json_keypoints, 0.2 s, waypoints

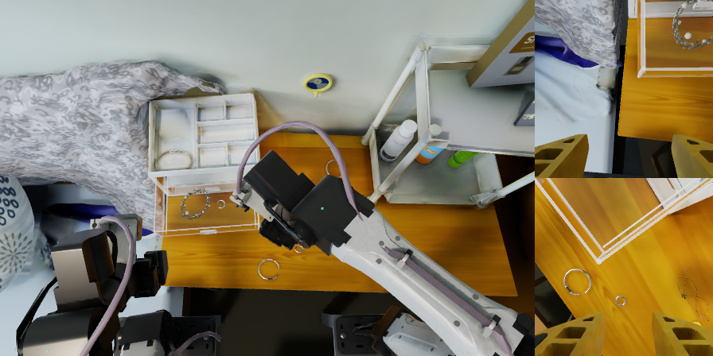R 215 -9 178, 19 19 -96, 85 -51 6, 30. L 144 246 175, 47 4 -88, 7 -100 -1, 53. Camera 68 13 807, 34 0 -94, -1 -100 0
{"right": {"points": [192.2, -32.4, 293.9, 193.4, 3.3, 176.7, 235.7, -22.2, 179.9]}, "left": {"points": [87.4, 241.6, 280.6, 146.1, 209.6, 174.4, 141.3, 282.8, 175.1]}}

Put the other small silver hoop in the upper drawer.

{"right": {"points": [178.7, -62.3, 258.4, 176.8, -31.7, 139.8, 205.0, -71.7, 139.1]}, "left": {"points": [87.2, 241.5, 280.8, 146.1, 209.4, 174.7, 141.2, 283.0, 175.3]}}
